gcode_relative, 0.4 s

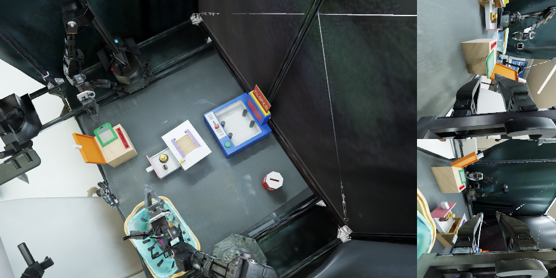R -141 -92 241, 0 100 0, 0 0 100, 29. L -211 293 103, 0 -94 -35, 1 -35 94, 31. Camera -33 -301 1193, 15 26 -95, 86 -50 0

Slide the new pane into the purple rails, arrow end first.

T1 G91 G1 X0.0 Y0.0 Z0.0 A0.0 B0.0 C0.0 S29.7
T2 G91 G1 X-1.3 Y-3.3 Z-1.2 A0.0 B0.2 C0.9 S32.0
